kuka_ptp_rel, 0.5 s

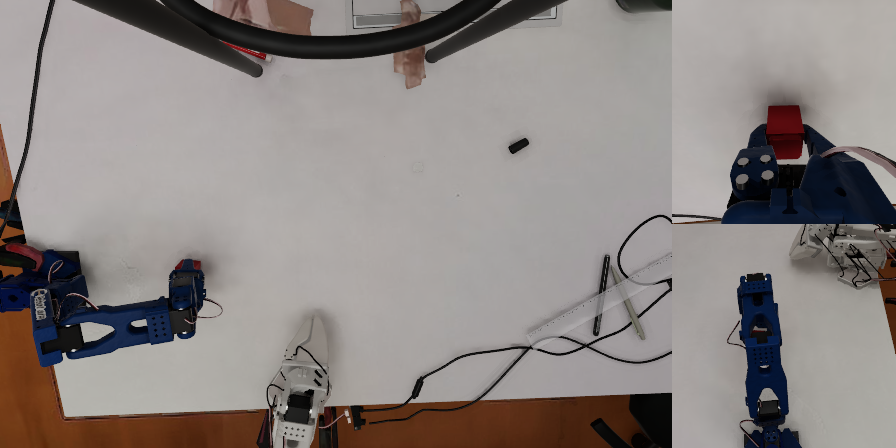R joints -3 32 -16 88 85, 208 19 24, -25 -1 -97, -9 -100 4, 29. Camera 448 295 758, 0 -26 -97, 100 -1 0

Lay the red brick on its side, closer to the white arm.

PTP_REL {A1 4.45, A2 -17.52, A3 19.14, A4 -15.77, A5 1.28}
GRIP(0.0)
